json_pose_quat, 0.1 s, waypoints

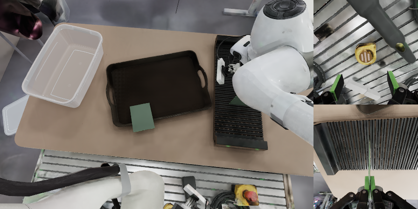R 471 -286 278, -4 -24 -97, 100 -1 -4, 2. L 54 -56 110, 1 0 -100, -46 -89 0, 84. Camera 162 -2 889, 36 4 -93, 11 -99 -1
{"right": {"position": [0.471, -0.286, 0.278], "rotation": [0.072, 0.704, 0.700, -0.100], "gripper": 0.002}, "left": {"position": [0.054, -0.056, 0.110], "rotation": [0.000, -0.972, 0.235, -0.003], "gripper": 0.084}}

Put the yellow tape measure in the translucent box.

{"right": {"position": [0.470, -0.286, 0.278], "rotation": [0.074, 0.705, 0.698, -0.100], "gripper": 0.000}, "left": {"position": [0.053, -0.057, 0.109], "rotation": [0.001, -0.972, 0.235, -0.002]}}
